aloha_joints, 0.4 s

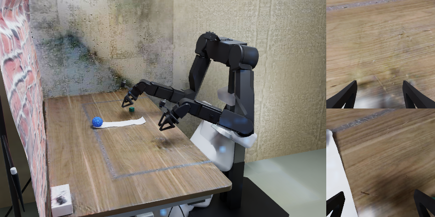R joints -22 1 0 -90 9 -22 70, 531 -274 97, 62 -29 -73, -41 -91 1, 88. L joints 12 -24 -28 111 22 21 -61, 447 163 102, 72 -18 -67, -24 -97 0, 59. Camera 997 1682 791, -33 -88 -34, -94 35 0
[0.210, -0.423, -0.487, 1.932, 0.378, 0.360, -1.070, 0.59, -0.385, 0.010, 0.007, -1.566, 0.164, -0.392, 1.230, 0.88]

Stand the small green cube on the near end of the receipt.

[0.210, -0.423, -0.487, 1.932, 0.378, 0.360, -1.070, 0.61, -0.319, 0.000, -0.012, -1.653, 0.272, -0.551, 1.288, 0.89]
